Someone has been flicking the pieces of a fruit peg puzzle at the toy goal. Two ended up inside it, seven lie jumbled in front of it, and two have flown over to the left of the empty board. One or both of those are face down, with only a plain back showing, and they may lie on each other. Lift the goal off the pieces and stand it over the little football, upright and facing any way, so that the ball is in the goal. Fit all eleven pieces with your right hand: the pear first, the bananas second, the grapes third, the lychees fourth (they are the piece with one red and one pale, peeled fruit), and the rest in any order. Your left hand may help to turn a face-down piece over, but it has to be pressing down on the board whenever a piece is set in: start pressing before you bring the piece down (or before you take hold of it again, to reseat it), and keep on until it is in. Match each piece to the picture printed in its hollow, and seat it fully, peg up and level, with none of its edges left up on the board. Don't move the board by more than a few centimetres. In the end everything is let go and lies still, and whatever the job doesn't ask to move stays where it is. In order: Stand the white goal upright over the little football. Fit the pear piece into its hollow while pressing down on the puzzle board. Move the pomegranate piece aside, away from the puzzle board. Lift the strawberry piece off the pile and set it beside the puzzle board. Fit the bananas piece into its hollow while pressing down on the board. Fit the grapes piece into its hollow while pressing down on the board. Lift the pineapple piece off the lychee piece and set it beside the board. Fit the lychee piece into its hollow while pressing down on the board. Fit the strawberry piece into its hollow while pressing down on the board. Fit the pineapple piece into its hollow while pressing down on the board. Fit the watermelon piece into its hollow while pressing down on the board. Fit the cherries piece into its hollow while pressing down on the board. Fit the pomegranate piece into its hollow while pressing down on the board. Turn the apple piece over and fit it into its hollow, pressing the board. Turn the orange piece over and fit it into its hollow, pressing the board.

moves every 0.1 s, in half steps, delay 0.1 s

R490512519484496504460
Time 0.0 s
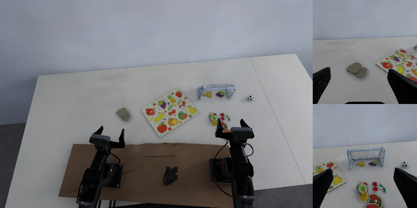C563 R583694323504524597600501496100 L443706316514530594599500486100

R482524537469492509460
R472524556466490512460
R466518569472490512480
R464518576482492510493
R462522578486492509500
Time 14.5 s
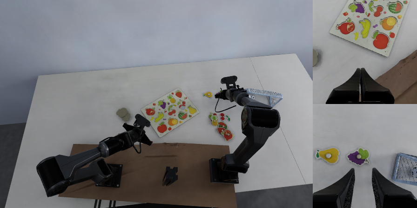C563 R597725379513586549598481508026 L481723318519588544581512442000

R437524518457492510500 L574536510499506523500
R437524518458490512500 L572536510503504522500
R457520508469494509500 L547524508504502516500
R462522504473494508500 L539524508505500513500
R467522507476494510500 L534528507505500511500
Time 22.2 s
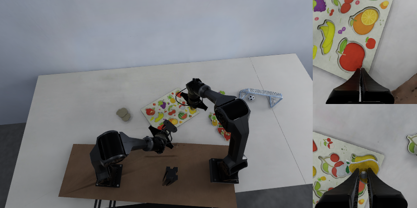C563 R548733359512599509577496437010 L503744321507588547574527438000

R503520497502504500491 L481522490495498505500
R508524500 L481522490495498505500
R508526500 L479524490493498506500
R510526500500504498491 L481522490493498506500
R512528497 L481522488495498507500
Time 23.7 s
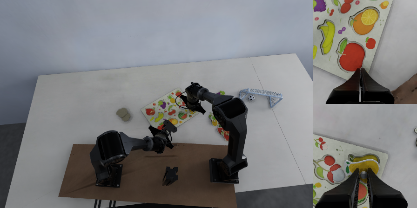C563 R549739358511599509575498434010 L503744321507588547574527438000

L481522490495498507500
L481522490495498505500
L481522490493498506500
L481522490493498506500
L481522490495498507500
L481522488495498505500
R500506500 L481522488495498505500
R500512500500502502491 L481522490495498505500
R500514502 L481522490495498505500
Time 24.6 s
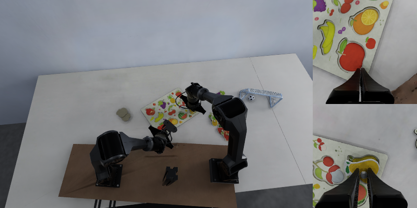C563 R549740359511599510576498435010 L503744321507588547574527438000

R502514502 L481522490495498505500
R504514501501502504491 L481522490495498505500
R504510499 L481522490495498505500
R502508500 L481522490495498505500
R498504498 L481522490495498505500
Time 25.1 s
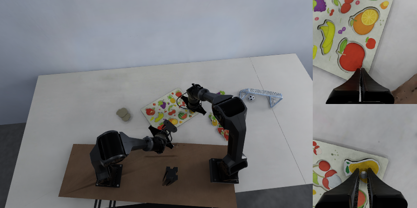C563 R550742359510599510575499434010 L503744321507588547574527439000

R496502499 L481522490495498505500
R496502499 L481522490495498505500
R496502499 L481522490493498506500
L483522489493498506500
L483522489495498507500
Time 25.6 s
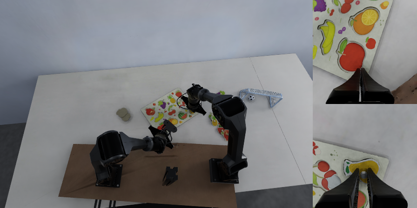C563 R550743359510599510575499433011 L503744321507588547574527439000

L481522488495498507500
L481522490495498505500
L481522490494498508500
L481522490494498508500
L479522490495498507500
L481522490495498505500
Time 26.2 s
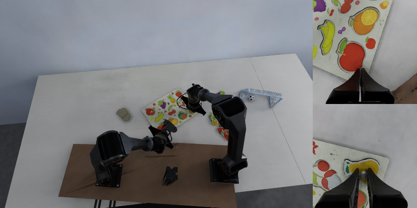C563 R550743359509599510575499433011 L503744321507588547574527438000

L479522490495498505500
R494496499 L479522490493498506500
R489494496 L481522490493496506500
R487494497 L483522489495498505500
R487494499 L481522488495498505500
R490494500 L481522488495498505500
R497494503 L481522490495498505500
R501496504 L481522490495498505500
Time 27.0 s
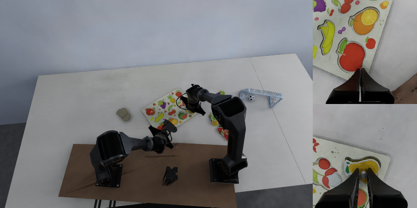C563 R549743359509599510575500434011 L503744321507588547574527438000

R503498505 L481522490493498506500
R503498505 L481522490493498506500
R503498505 L481522490495498505500
L481522488495498505500
L481522488495498505500
L481522490493498506500
L481522490495498505500
L483522489495498507500
L481522488495498507500
L479522490493498506500
L481522490494498508500
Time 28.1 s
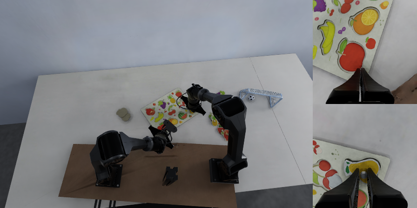C563 R549743359509599510575500433011 L503744321507588547574527438000

L481522490495498507500
L481522488495498505500
L479522490495498505500
L481522490495498505500
R502500498 L481522490493496506500
L481522490495498505500
L481522490495498507500
L481522490495498507500
L479522490493498506500
L479522490495498505500
L481522490495498507500
L483522487495498505500
L481522488493498506500
L481522490493498506500
L481522490495498507500
L481522488495498505500
L481522488495498505500
L481522490494498508500
L481522490493496506500
R500500502 L481522490495498507500
L481522490495498505500
R500502502 L479522490495498505500
R500504500 L479522490495498505500
R498506500 L481522490493496506500
R498508500 L483522489495498505500
R500506500 L481522490495498505500
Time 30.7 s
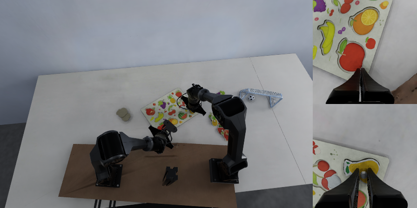C563 R550743359509599510575500433011 L503744321507588547574527438000

R500506500 L481522490495498505500
R500506500 L481522490493498506500
R500506500 L481522490493498506500
R500506500 L481522490495498507500
R500506500 L481522488495498505500
R500504500 L481522488495498505500
L479522490493498506500
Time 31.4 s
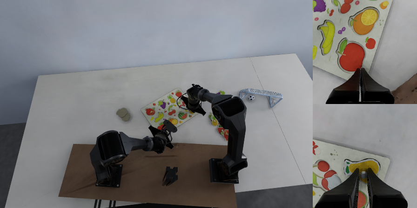C563 R550744359509599510575500433011 L503744321507588547574527438000

L481522490493496506500
L481522490495498505500
L481522488495498505500
L481522488495498507500
L481522490493498506500
R500500500500498500517 L481522490493498506500
R500500500500498500517 L481522490495498507500
R500500500500498500512 L481522488495498505500
L481522488495498505500
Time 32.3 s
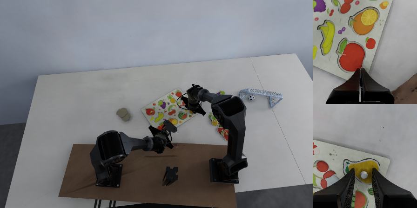C563 R550744359509599510575500433026 L503744321507588547574527438000

L479522490493498506500
L481522490493496506500
R502472498500502500500 L481522490495498505500
R505444497 L481522488495498505500
R521432483498514500500 L481522488494498508500
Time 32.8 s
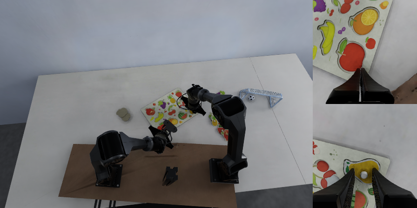C563 R550742359509599510575500434026 L503744321507588547574527438000

R537430471496524501500 L481522490493498506500
R552444458496534499500 L481522490495498507500
R563460443494540499500 L481522488495498505500
R567472436494544499500 L481522488495498505500
R568478438494546499500 L481522490493498506500
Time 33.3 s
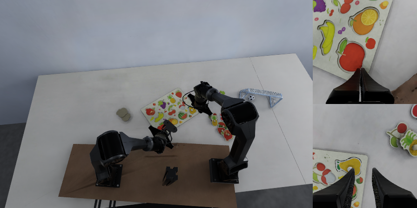C563 R560732352511599507561499421026 L503744321507588547574527438000

R566484438496548499500 L481522490493496506500
R566486438496548499500 L481522490495498505500
R566488438496550499500 L481522488495498505500
R566488440498550500500 L481522488495498507500
R564488438498552500500 L481522490493498506500
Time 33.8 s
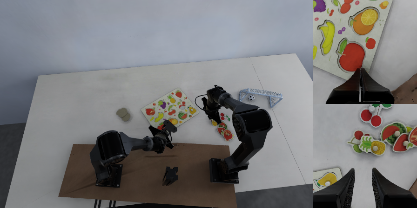C563 R573729341514599501533497406026 L503744321507588547574527438000

R561490441498552500500 L481522490493496506500
R557490444500552500500 L481522490495498507500
R555492444500552500500 L481522488495498505500
R554494447500554500500 L481522490495498505500
R550496450502552500500 L479522490493498506500
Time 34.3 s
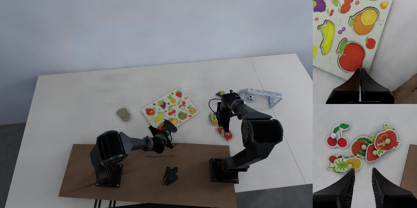C563 R586728331514599497499497400026 L503744321507588547574527438000

R531496464502536500500 L481522490493496506500
R526498470502534500500 L481522490495498507500
R527500473504532499500 L481522488495498505500
R529500473504534499500 L481522490495498505500
R518500481502522500500 L479522490493498506500
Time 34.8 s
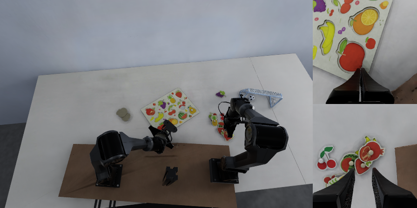C563 R593728324514599494475498403026 L503744321507588547574527438000

R511506487502516500500 L481522490493496506500
R508510490502512500500 L481522488495498507500
R508514490502512500500 L481522488495498505500
R508516490502510500500 L481522490495498505500
R508518490500510500500 L479522490493498506500
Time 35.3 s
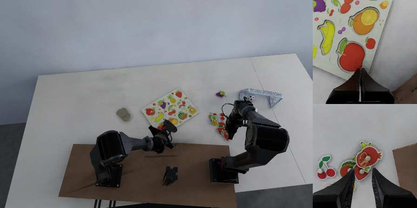C563 R595730323513599495467500406026 L503744321507588547574527438000

R508518488498510500500 L481522490493496506500
R508518488498508500500 L481522490495498507500
R504512491498506500500 L481522488495498505500
R502508491 L481522488495498505500
R500504492 L481522490493498506500
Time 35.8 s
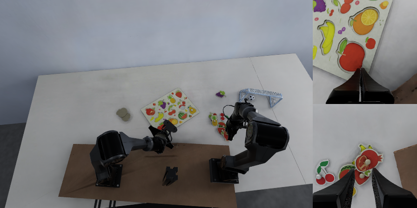C563 R596732322513599495464500407026 L503744321507588547574527438000

R500504492 L481522490493496506500
R500504492 L481522490495498507500
R500504492 L481522488495498505500
R501502494 L481522490495498505500
R501502496 L481522490493498506500
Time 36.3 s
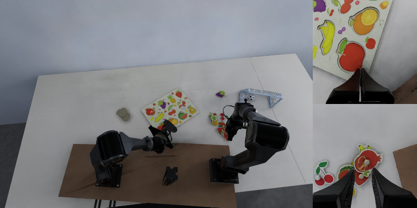C563 R596732322513599494463499407026 L503744321507588547574527438000

L481522490493496506500
L481522490495498507500
L481522488495498505500
L481522490493498506500
L479522490494498508500
R502504498505488497500 L481522490495498507500
R502510498511476493500 L481522488495498505500
R502514498517466492500 L481522488495496505500
R501512504521460493500 L479522490493496506500
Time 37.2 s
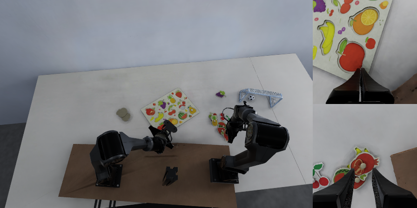C563 R597735319515599497469502405026 L503744321507588547574527438000

R501512506523458493500 L481522490493496506500
R501512506521456493500 L481522490495498507500
R502512508521456493500 L481522488495498505500
R502512508521460493500 L481522490493498506500
R502506510517470494500 L479522490493498506500
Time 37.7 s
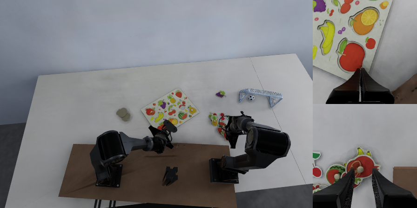C563 R597739318517598513497514401026 L503744321507588547574527438000

R503506512512482497500 L481522490495498507500
R503506514508492498500 L481522488495498505500
R503510514506496499500 L481522488493498506500
R502514510 L479522490493498506500
R502512508 L481522490495498505500
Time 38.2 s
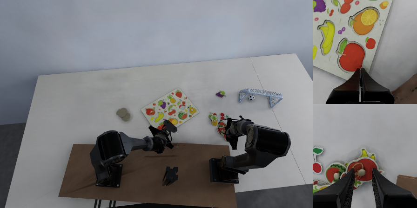C563 R597742319517597519505519402026 L503744321507588547574527438000

R501506506 L481522488495498505500
R499502504 L481522488495498505500
L481522490493496506500
L481522490493496506500
L481522490495498507500
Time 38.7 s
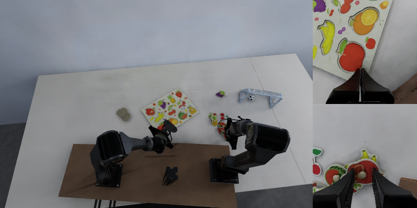C563 R598742319517597520505519402026 L503744321507588547574527438000

L481522488495498505500
L481522490495498505500
L479522490493498506500
L481522490493496506500
L481522490495498507500
L481522488495498505500
L481522488495498505500
L479522490494498508500
R500500500500500500474 L481522490493496506500
R500500500500500500474 L481522490495498507500
